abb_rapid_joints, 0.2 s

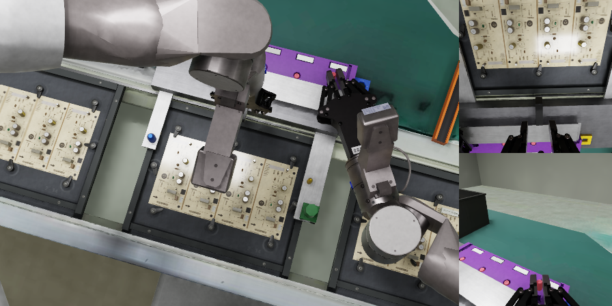R joints 42 43 -93 -104 47 -14 -42, 463 -17 76, 86 49 -17, 50 -87 1, 7. L joints -112 31 125 -106 4 -20 -58, 378 105 87, 8 -1 -100, 0 100 -1, 28. Camera 141 45 854, 20 8 -98, 27 -96 -2
T_ROB_R: MoveAbsJ [41.7,43.3,-92.7,-104.4,47.2,-13.6,-42.1], vmax, fine, tool0;
T_ROB_R: g_MoveTo 7.2;
T_ROB_L: MoveAbsJ [-111.5,30.6,125.1,-105.6,3.7,-19.8,-58.3], vmax, fine, tool0;
T_ROB_L: g_MoveTo 28.5;

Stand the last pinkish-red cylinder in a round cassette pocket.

T_ROB_R: MoveAbsJ [40.2,42.7,-92.0,-103.6,46.5,-14.0,-42.3], vmax, fine, tool0;
T_ROB_R: g_MoveTo 0.0;
T_ROB_L: MoveAbsJ [-112.4,30.1,126.1,-105.6,3.4,-19.7,-57.7], vmax, fine, tool0;
T_ROB_L: g_MoveTo 29.2;
